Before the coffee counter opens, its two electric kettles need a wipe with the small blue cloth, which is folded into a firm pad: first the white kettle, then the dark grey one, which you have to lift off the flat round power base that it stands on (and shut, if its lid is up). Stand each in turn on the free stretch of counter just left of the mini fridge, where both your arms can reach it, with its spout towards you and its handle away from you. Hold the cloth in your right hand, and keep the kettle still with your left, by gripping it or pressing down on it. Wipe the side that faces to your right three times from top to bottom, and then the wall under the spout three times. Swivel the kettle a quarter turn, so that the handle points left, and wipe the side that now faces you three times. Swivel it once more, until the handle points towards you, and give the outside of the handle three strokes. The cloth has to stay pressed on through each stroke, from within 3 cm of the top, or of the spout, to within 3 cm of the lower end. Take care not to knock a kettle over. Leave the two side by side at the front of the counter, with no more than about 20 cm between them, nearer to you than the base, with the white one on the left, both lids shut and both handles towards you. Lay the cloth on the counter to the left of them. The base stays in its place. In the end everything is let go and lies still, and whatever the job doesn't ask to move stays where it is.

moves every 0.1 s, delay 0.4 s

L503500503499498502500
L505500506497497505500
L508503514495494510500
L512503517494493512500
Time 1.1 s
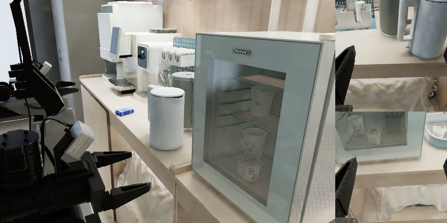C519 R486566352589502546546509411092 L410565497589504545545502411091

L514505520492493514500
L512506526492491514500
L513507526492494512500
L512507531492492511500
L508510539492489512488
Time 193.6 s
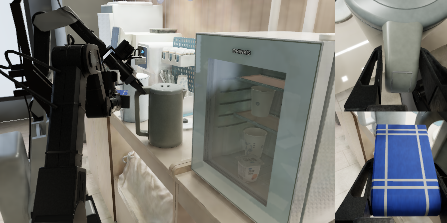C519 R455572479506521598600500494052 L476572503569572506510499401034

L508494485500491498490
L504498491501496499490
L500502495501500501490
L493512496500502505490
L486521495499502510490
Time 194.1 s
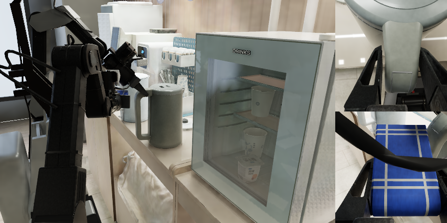C519 R455572479506521598600500494052 L478572496563572528542499409034

L488519496500502509490
L489518496500502508490
L489518496500502508490
L489518496500502508490
L489518496500502508490
L489518496500502508490
L489518496500502508490
L489518496500502508490
R522501508 L489518496500502508490
R544503517 L489518496500502508490
R539508513 L489518496500502508490
R519513504499503501490 L489518496500502508490
R506525499498503500490 L488518495499502508490
R505537498497502500490 L488518495499502508490
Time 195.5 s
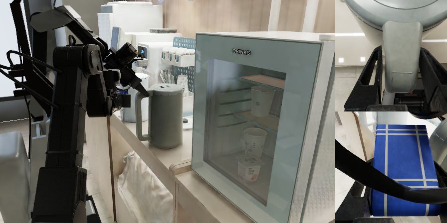C519 R458572481504521598600499496052 L478572495562572530545499411034

R506548497495502501490 L488518495499502508490
R508555495492503501490 L488518495499502509490
R512554495493504501490 L488518495499502509490
R511540497497503501490 L488518495499502508490
R510536498498503501490 L488518495499502508490
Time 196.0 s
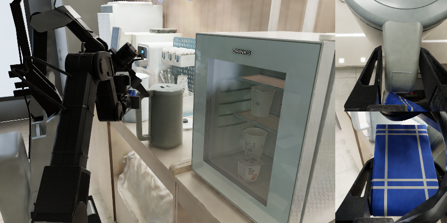C519 R461576484503517599600499498052 L478572495563572530545499410034

R510537498498503500490 L488518495499502508490
R510538497498503500490 L488518495499502508490
R510538497497503500490 L488518495499501508490
R510536498497503501490 L488518495499501509490
R509535498498503501490 L488518495500502509490
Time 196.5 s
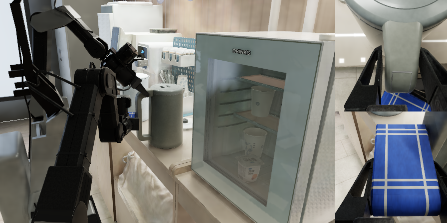C519 R461597483503525597600499498052 L478572495563572530544499410034

R508524499 L488518495500502508490
R508515499 L488518495499502508490
R495498499 L488518496499501508490
R482487498 L488518496499501508490
R482467498503501500490 L488518495499502508490
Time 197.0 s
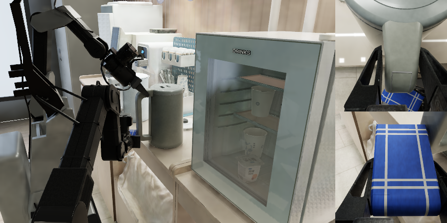C519 R462615482503531595600499497052 L478572495563572530544499410034

R485450498504499500490 L488518495499502508490
R495435499505500500490 L488518496499501508490
R499430499505500500490 L488517496499501508490
R501431499505500500490 L488517496499502508490
R502434500505500500490 L488518495499502508490
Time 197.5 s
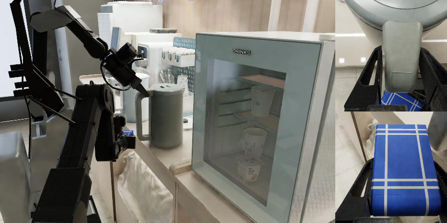C519 R457610481506529595600499494052 L478572495563572530544499410034

R508451502503501500490 L488518495499501508490
R511465504503501500490 L488517495499501508490
R523485505 L489517495499502509490
R532498505 L488518496500502509490
R524507502 L489518496499502508490
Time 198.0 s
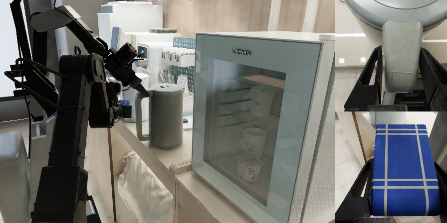C519 R456580481506523597600499494052 L478572495563572530544499410034

R510513500499501501490 L489518496499502508490
R507526499498502501490 L488518495499501508490
R507537498496502500490 L488518495499501508490
R507548497494503500490 L488518495500502508490
R509556495492503501490 L488518495500502508490
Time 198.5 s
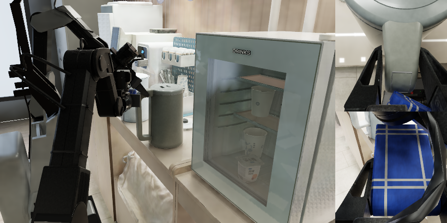C519 R462573483504520598600500496052 L478572495562572530544499410034

R513556495493504501490 L488517495499501508490
R512541497497504501490 L488518495499501508490
R511532498499503501490 L488518495499502508490
R512535498498503501490 L488518495499502508490
R512538497497503501490 L488518495499501508490
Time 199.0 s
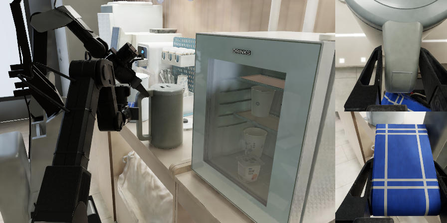C519 R461588483503524597600499498052 L478572495563572530544499410034

R512537497497504500490 L488518495499501508490
R511534498498503500490 L488518495499502509490
R511534499499503500490 L488517495499502509490
R510525499499503501490 L488518495499501508490
R510516499500503501490 L488518495499501508490
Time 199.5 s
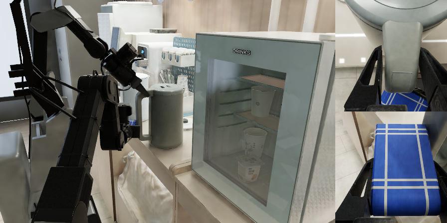C519 R461605483503528596600499498052 L478572495563572530544499410034

R510504500501503500490 L488518495500502508490
R509498501502503500490 L488518495499502508490
R509497501502503500490 L488518496499501508490
R509498500501503500490 L488517496499501508490
R509497500501503500490 L488517495499502508490
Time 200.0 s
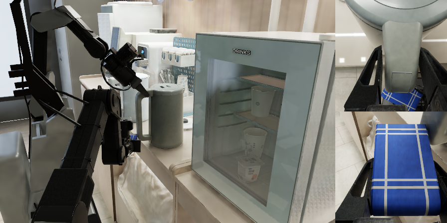C519 R462618482503532595600499497052 L478572495562572530544499410034

R510497500502503500490 L488517495499502508490
R509498500501503500490 L488518496499501508490
R510497500501503500490 L488518496499501508490
R509497500502503500490 L488517495499502508490
R509498500501503500490 L488517495499502508490
R510497500501503500490 L488517496499501508490
R510497500501503500490 L488518496499501508490
R509498500501503500490 L488518495499502508490
R509498500501503500490 L488517495499502508490
R510497500502503500490 L488517496499501508490
R510497500502503500490 L488518496499501508490
R510497500501503500490 L488518495499502508490
R509497500501503500490 L488517495499502508490
R510497500501503500490 L488518496499501508490
R510498500501503500490 L488518496499501508490
R509498500501503500490 L488517495499502508490
R509498500501503500490 L488517495499502508490
R510497500501503500490 L488517496499501508490
R510497500501503500490 L488518495499501508490
R509497500502503500490 L488518495499502508490
R495492498502503500490 L488517496499502508490
R481485497502503500490 L488517496499501508490
R481466497503501500490 L488517496499501508490
R484449497504498500490 L488517495499501508490
R495434498505500500490 L488518495499502508490
R500430499505501500490 L488518496499502508490
R501431499505500500490 L488517496499501508490
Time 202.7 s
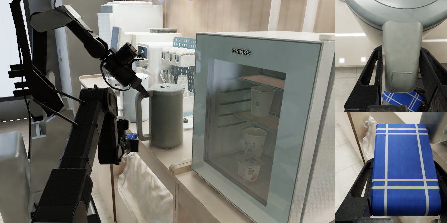C519 R460615481507531595600499493052 L478572495562572530544499410034

R502434500505500500490 L489517495499501508490
R507451502503500501490 L489518495499501508490
R510465504 L489517496499502508490
R523485505 L489517496499502508490
R533497506 L489518496499501508490
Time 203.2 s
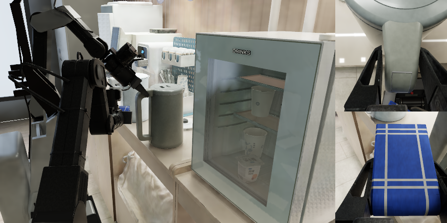C519 R456585480506524597600499494052 L478572495563572530544499410034

R526507503 L489518496499501508490
R511513500 L489517495499502508490
R508526498499503500490 L488517495499502508490
R507538498497503500490 L488518495499501508490
R508548497495503500490 L488517495499501508490
